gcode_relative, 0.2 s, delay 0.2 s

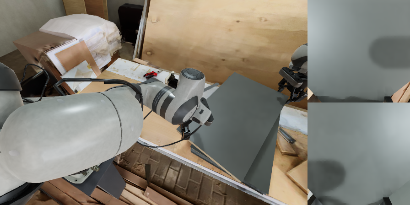R 687 -423 147, -3 7 -100, 87 49 0, 74. L 247 22 132, 3 -7 -100, -87 -49 1, 75. Camera -123 -5 744, 59 28 -76, 43 -90 0

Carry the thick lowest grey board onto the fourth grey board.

T1 G91 G1 X17.5 Y-4.3 Z-3.6 A0.0 B-0.2 C3.4 S35.8
T2 G91 G1 X-4.1 Y-28.1 Z-4.9 A0.1 B0.3 C3.3 S36.2
